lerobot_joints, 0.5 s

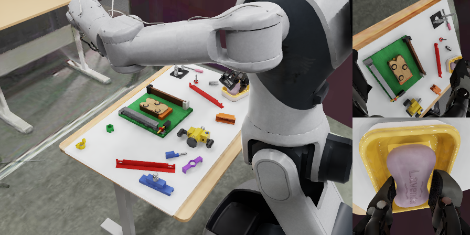R joints -44 -17 -1 -112 -60 -6 51, 246 -336 30, 15 -7 -99, 94 -31 17, 45. L joints 3 -68 -8 -51 -21 -4 -52, 613 41 313, 27 -64 -72, -42 -75 51, 108. Camera -219 846 883, 43 -64 -64, -83 -56 0
{"right_j1.pos": -43.7, "right_j2.pos": -17.3, "right_j3.pos": -1.1, "right_j4.pos": -111.9, "right_j5.pos": -59.6, "right_j6.pos": -6.1, "right_j7.pos": 51.2, "right_grip.pos": 37, "left_j1.pos": 3.4, "left_j2.pos": -68.1, "left_j3.pos": -7.9, "left_j4.pos": -51.1, "left_j5.pos": -20.6, "left_j6.pos": -4.5, "left_j7.pos": -52.1, "left_grip.pos": 90}

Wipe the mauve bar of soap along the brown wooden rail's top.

{"right_j1.pos": -43.9, "right_j2.pos": -17.7, "right_j3.pos": -1.2, "right_j4.pos": -111.3, "right_j5.pos": -59.8, "right_j6.pos": -6.0, "right_j7.pos": 50.9, "right_grip.pos": 0, "left_j1.pos": 3.4, "left_j2.pos": -68.1, "left_j3.pos": -7.9, "left_j4.pos": -51.1, "left_j5.pos": -20.6, "left_j6.pos": -4.5, "left_j7.pos": -52.1, "left_grip.pos": 91}
